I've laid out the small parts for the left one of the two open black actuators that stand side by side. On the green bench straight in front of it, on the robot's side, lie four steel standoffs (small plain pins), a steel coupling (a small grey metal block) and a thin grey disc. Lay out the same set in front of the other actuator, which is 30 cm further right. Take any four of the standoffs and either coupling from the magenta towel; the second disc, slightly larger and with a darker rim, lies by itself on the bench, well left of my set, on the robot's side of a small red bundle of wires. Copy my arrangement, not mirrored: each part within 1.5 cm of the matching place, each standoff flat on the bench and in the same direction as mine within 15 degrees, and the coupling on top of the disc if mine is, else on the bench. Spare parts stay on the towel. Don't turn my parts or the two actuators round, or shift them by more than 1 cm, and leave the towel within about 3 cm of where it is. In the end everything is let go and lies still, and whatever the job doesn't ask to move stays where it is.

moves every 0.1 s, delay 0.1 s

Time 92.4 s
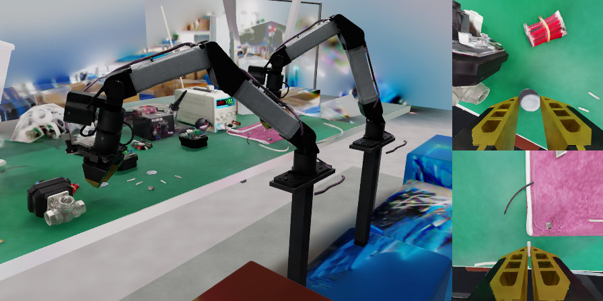C517 R536586593489599502570506571003 L421590471473596505521501598031

R481506476500503497500
R484507476500503497500
R483507476500504497500
R477507472501504498500
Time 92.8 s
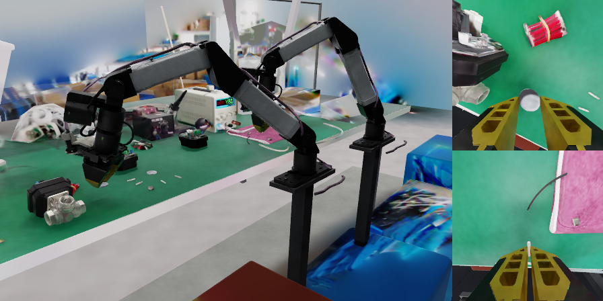C517 R528586583490599501571506570003 L421590471473596505521501598031

R482507478501503498500
R483508476501503498500
R482509477501503498500
R476510473501503498500
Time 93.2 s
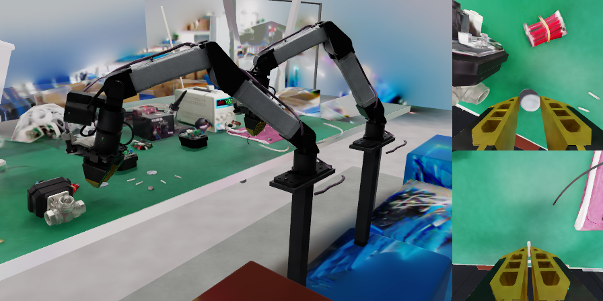C517 R521587573489599500571508570003 L421590471474596505521501598031

R483510480501503498500
R484512477501502498500
R484513478501503498500
R480514477501503499500
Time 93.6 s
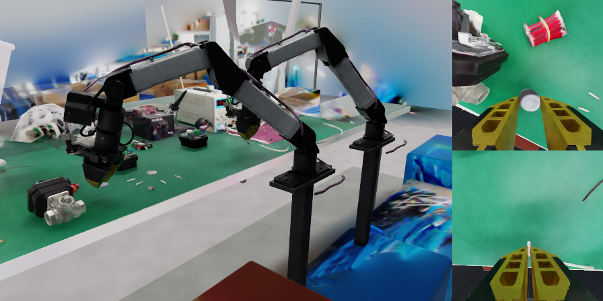C517 R514588564488599500572509569003 L421590471474596505521501598031

R485513482502502499500
R490515487502502498500
R492516492502503497500
R491518494503503497500
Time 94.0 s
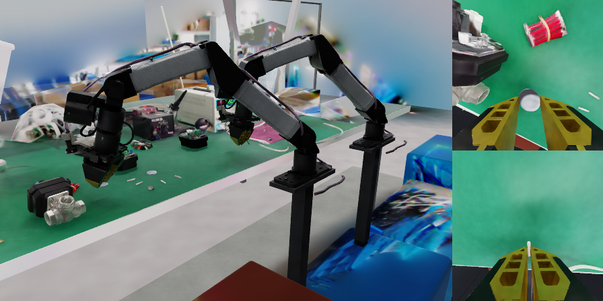C517 R508590557486599499572511568003 L421590471474596505521501598031

R494518496503502497500
R498518499503501496500
R501517502503501496500
R500517505503502496500
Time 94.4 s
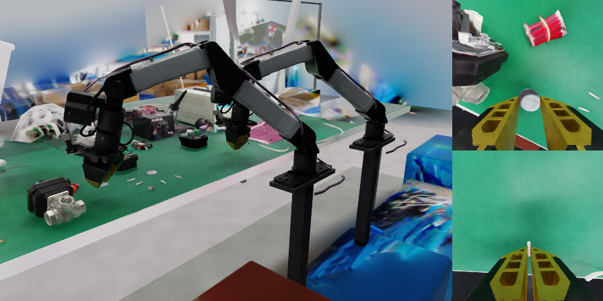C517 R506593554487599499574510567003 L421590471474596505521501598031

R500517505503501497500
R500518505502501497500
R500518505502501497500
R499517505502501497500
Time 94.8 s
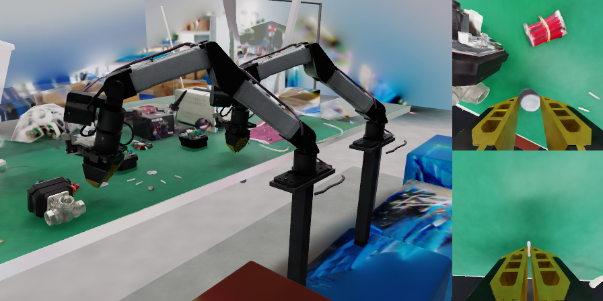C517 R506595554488599500574509566003 L421590471474596505521501598031

R499515505502501497500
R499512504
R499509504
R500508505
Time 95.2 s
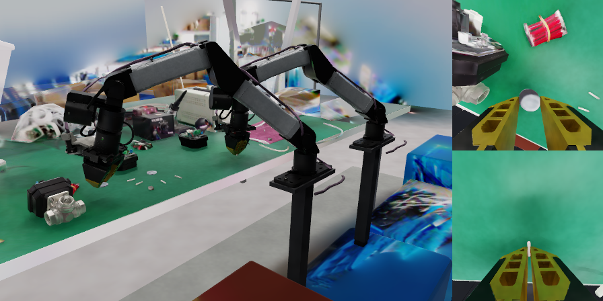C517 R505598554490599500575508566003 L421590471474596505521501598031

R500508505
R501508504
R501506503
R501503502
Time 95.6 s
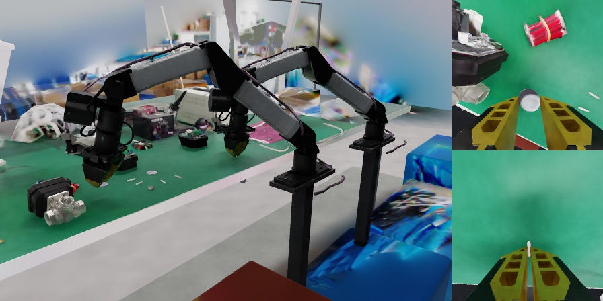C517 R505599554490600501575507566003 L421590471474596505521501598031

hold
hold
hold
R500499500500500501522 L507497510499500499500
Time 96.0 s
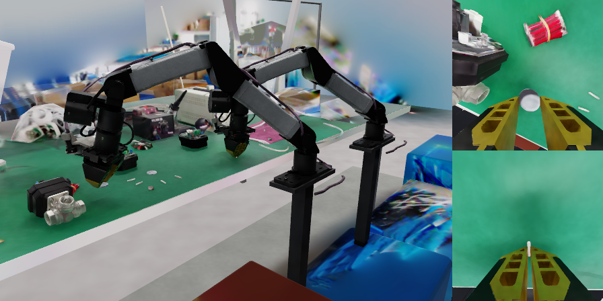C517 R505600554491600501575506566003 L421590471474596505521501598031

R500499500500500501523 L515494520
R501500500500500500514 L521490529498500498500
R503500501 L518480535498500501500
R503500501 L513476536498500504500
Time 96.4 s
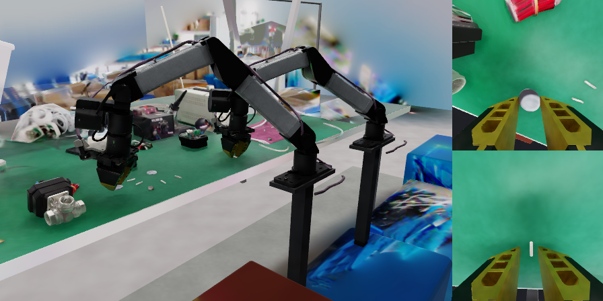C517 R505600554489599501575507566025 L429593477482598505522499598031

R503500501 L506480522498499505500
R503494501500500500500 L508486520498498504500
R504488501 L510490523498497503500
R505481501500500502500 L518491529499497501500
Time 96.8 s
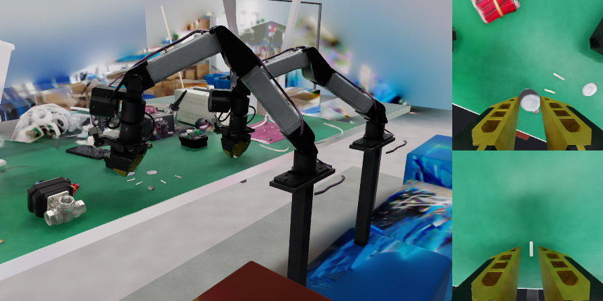C517 R505600554489599501575507566025 L434590487482598505524500597031

R504481500 L511488523499498503500
R502474499499500504500 L509487526499498504500
R497468498498500506500 L511489526499498504500
R495462498498500508500 L517491531499498503500
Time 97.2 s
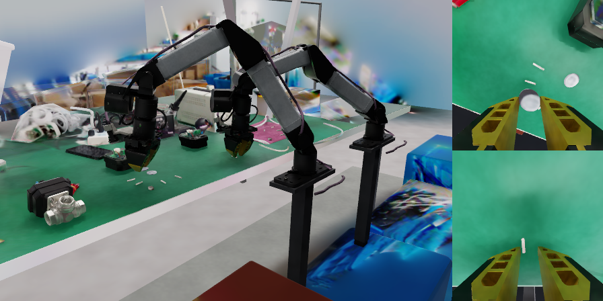C517 R508599555492600502575504566025 L442589497485599504524500597031

R495465498498500508500 L512491523499497503500
R499468508498503506500 L511490525499497504500
R504473519498507504500 L511491527499497505500
R507475526497510503500 L518493531499497504500
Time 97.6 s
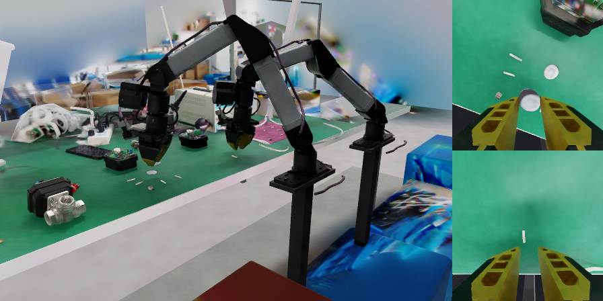C517 R509593556490599502575506566025 L449589506486599503525501597031

R502476523497509504500 L511492524499497504500
R501476528497510505500 L510492526500497505500
R503478530497509504500 L511493526500497505500
R508480535497510503500 L518494530500497505500
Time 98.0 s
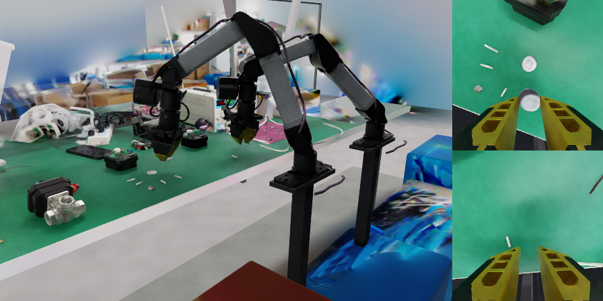C517 R513591565493600503581504558025 L456589516486599502525502597031

R502481528497509505500 L512493524500497505500
R501481528497509505500 L511493527501497506500
R502482528497509506500 L511494527501496506500
R504483534497510505500 L517496531501496506500
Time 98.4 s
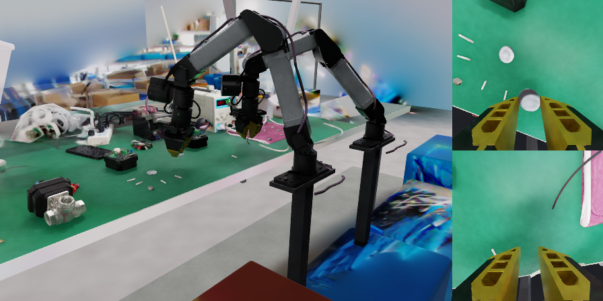C517 R517590576496600504587502550025 L463589525486599502526502597031

R502483527497508505500 L511495525501496505500
R500483529497509506500 L511495527501496505500
R503485529497508506500 L511495528502495506500
R507486534497510505500 L517497531502495506500
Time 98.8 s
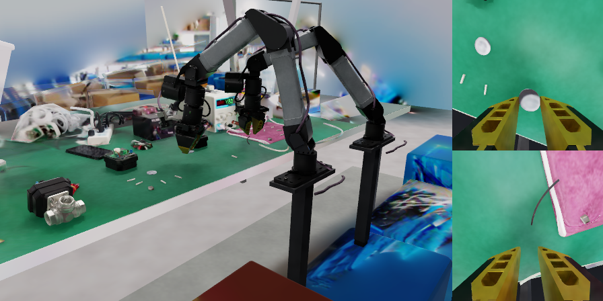C517 R520589586497600504591501542025 L469589533485599502526502597031

R502485527497508506500 L513496526502496505500
R501485529498508506500 L511495527503496506500
R502486530498508507500 L511496529503496506500
R505487535498509506500 L516497532503495506500
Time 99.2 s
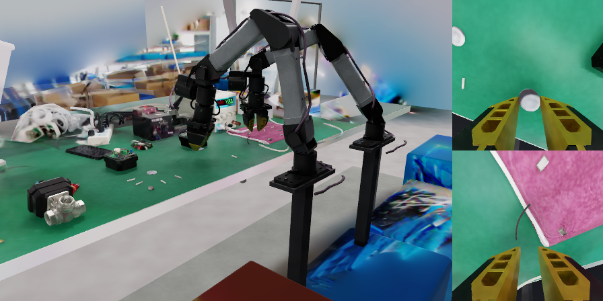C517 R525589598499600504595500531025 L476590543483598503525502597031

R502487528498507507500 L512496527503496506500
R501487530498507507500 L511497527503495506500
R503489530498507507500 L512498528504495506500
R504489536498508507500 L515499533504495506500
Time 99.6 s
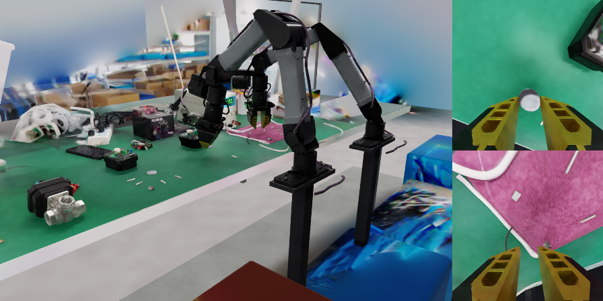C517 R529589608500600504598500522025 L483591552481598504526501597031

R501489529499506507500 L512498527504496505500
R501489530499506507500 L510499526504496505500
R502490531499506507500 L511502527503495504500
R504491536499507507500 L514505530503496504500
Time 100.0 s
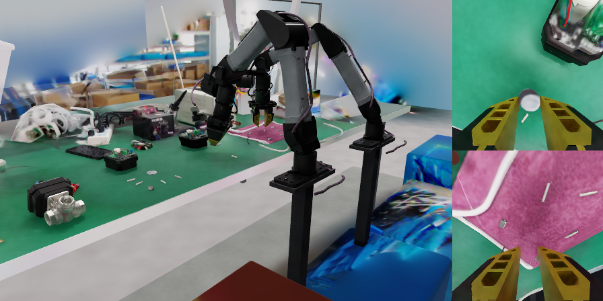C517 R533590619500600503599500511025 L489591561478597507526499597031

R502491530500506506500 L510505525502497503500
R502495530500506506500 L505509520501496503500
R501498527499506505500 L500510516500495503500
R501500527499506504500 L498510516500496503500
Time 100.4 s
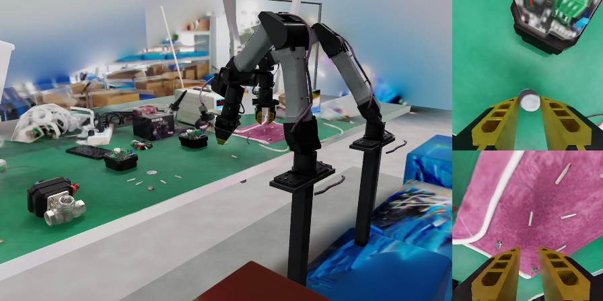C517 R537590629499600502600501501025 L495592569477597509526497597031

R500502524499506504500 L498507516500497503500
R496508517499506503500 L494505514500498502500
R492512510498506502500 L490505510500498502500
R490514506498507501500 L489506508
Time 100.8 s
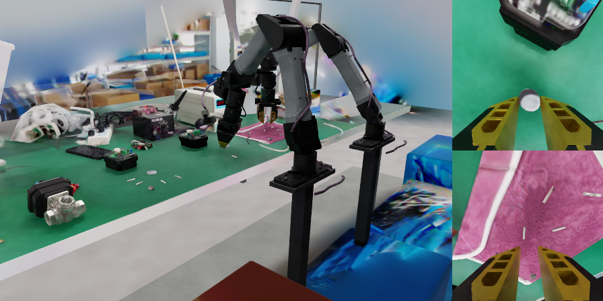C517 R540592636500600502600500494025 L497596572478597507523499597031

R490512506498508502500 L491506506499498502500
R489507506499507503500 L492505506
R489505506499506503500 L491504506
R489505506499505503500 L491504506499499502500
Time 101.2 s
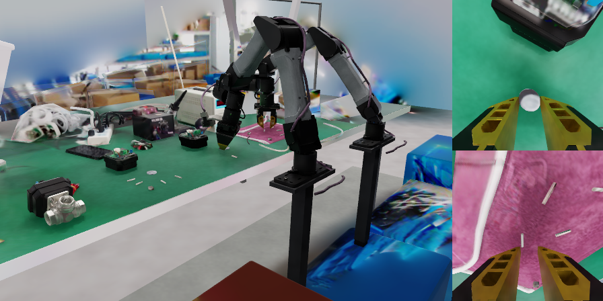C517 R540596636502600500599498488025 L496598572478597505523500597031

R490507506499505503500 L491504506
R491507505499504502500 L491504506
R490504505499503503500 L492502505
R490502505499502503500 L492501504
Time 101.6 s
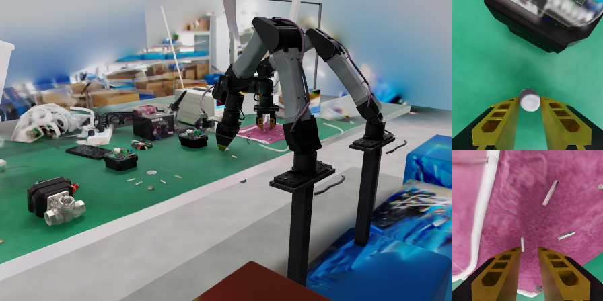C517 R540598636504600500599496485025 L496599572479598505523500597031

R490499505499502504500 L492501505
R490498505499502504500 L492501505
R491499504499502504500 L492500505
R491499504499501504500 L493500504
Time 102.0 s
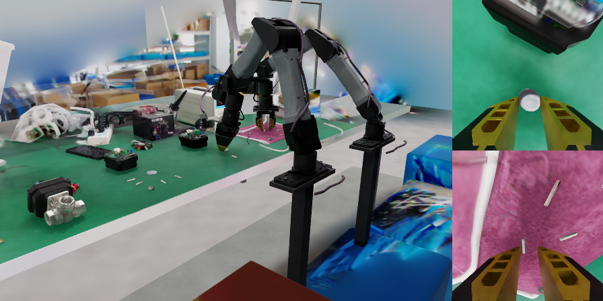C517 R539598636504600499599496484025 L496600573478598504523501597031

R493500503500501503500 L496500502
R495500502 L498500500
R497500501
R498500501
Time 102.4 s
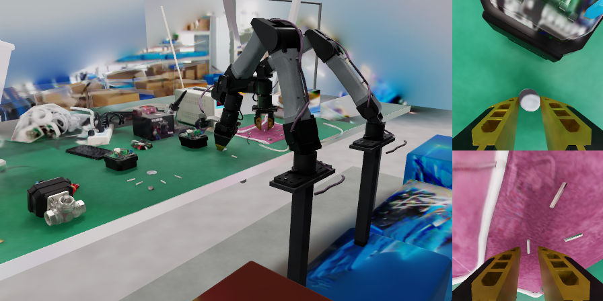C517 R538598637501600499599499483025 L494600574477597504523501597031

hold
hold
hold
hold
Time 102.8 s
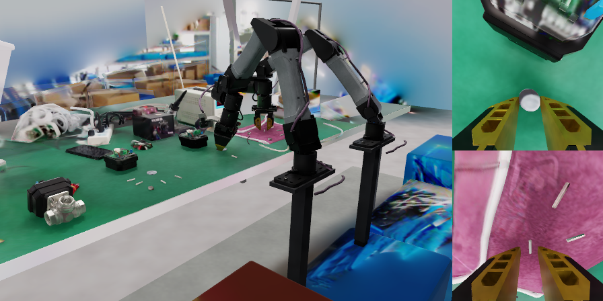C517 R537598637500600499598499483025 L494600574476597504523501597031

R500502500
R500505500499500499500
R501506500
R501507500
R501504500499500499495 L500500500500500500527
R501504499499500499495 L500500500500500499527
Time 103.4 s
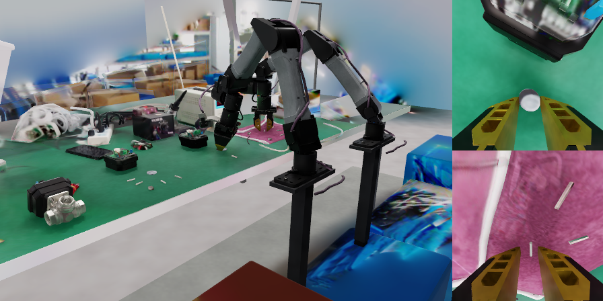C517 R537599638501600499598499483024 L494600574476597504523501597036

R502504499499500498492 L500500500500500499516
R503504499500500498492
R504504499500500498492
R506504498500500497494
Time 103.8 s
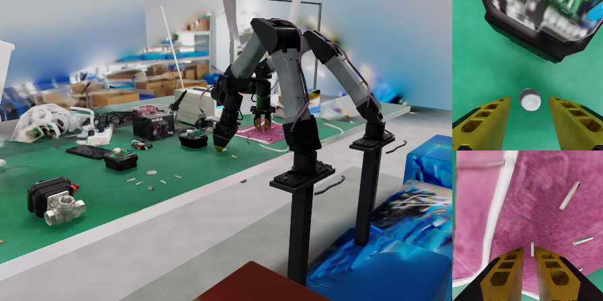C517 R536599638500600498598500483014 L494600573476597504523501597057

R506504498500500497495
R506504498500500497495
R506504498499500497495
R506503498 L502501499
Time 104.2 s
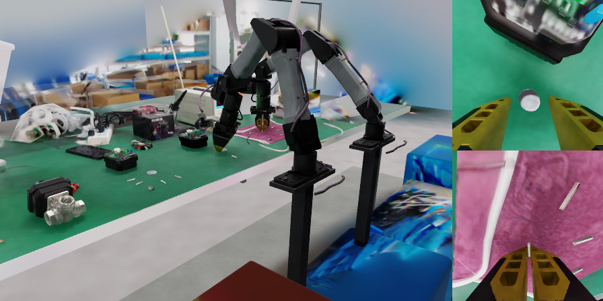C517 R536599638500600499598500482002 L494599574476597504522501597057

R506503498
R506503498
R505495498500499499506 L503491499502500501500
R505487498501499501500 L505481499504501503500
R504473499503500504500 L508471498506502505500
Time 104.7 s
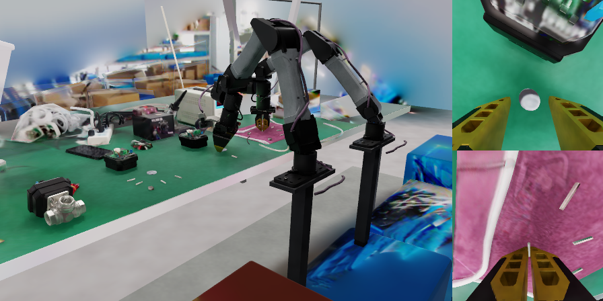C517 R536599638500600499598500482002 L494599574477597505523501597057

R504459499505499507500 L510463498509502506500
R501459500504499507500 L506460488507505504500
R493462503505499509500 L504462479504508500500
R488469505504499509500 L504476481501508499500
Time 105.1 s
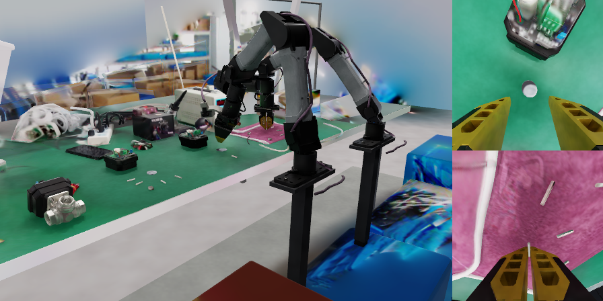C517 R540596636502600499598498482002 L495589572473595512524494597057

R489475505504499508500 L501480473499509498500
R489476505504499508500 L500482468499510498500
R488476505504499509500 L499478463499511498500
R488477505503499508500 L496475461500512500500
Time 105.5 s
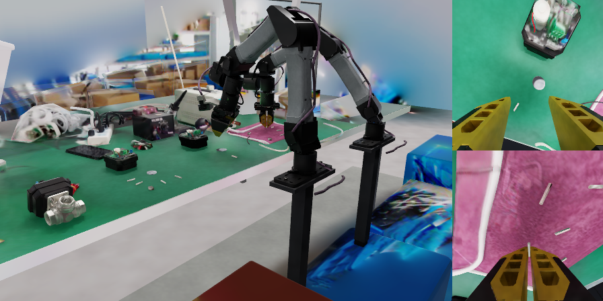C517 R540594637501600500598499482002 L493582564476596514529493595057

R490482504503500507500 L497476462500514501500
R492491503501500505500 L498479463499514500500
R494497502 L498481462498515500500
R495500501 L498480463499515501500
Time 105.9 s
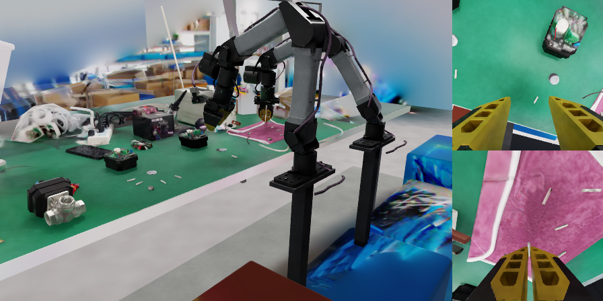C517 R539589637496600502598504482002 L489575553475596516535493593057

R496500501 L496478465500516502500
R497500501 L495475467500516503500
L493474468500516504500
L492473470501516505500
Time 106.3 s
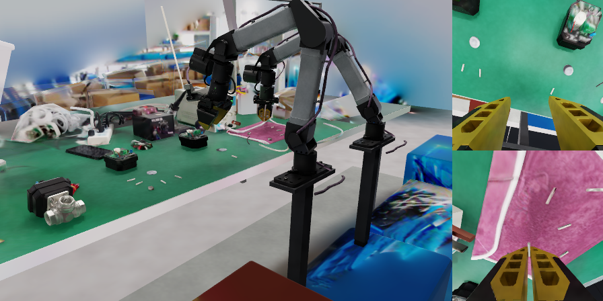C517 R537589637494600502598506482002 L486570538479596516544495590057

L491473469501517505500
R501502500 L491473469501517506500
R501502500 L492473470501517506500
R501502500 L492474470501517506500
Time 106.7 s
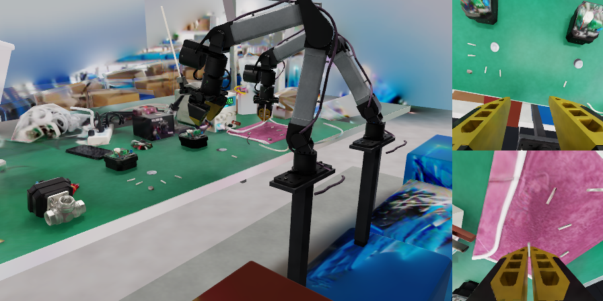C517 R537589638494600502598507482002 L481564525478596517552496585057

R501502500 L492474471501517506500
R501502499 L492476474501516506500
L496484484501514504500
L497489489502512502500
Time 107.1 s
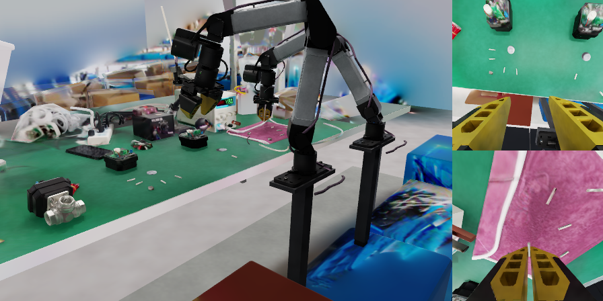C517 R537589638494600502598507482002 L477556513475595519560500580057

R500502499 L498491492503510502500
L496489491503507502500
L496489493503506503500
L496490496503505503500
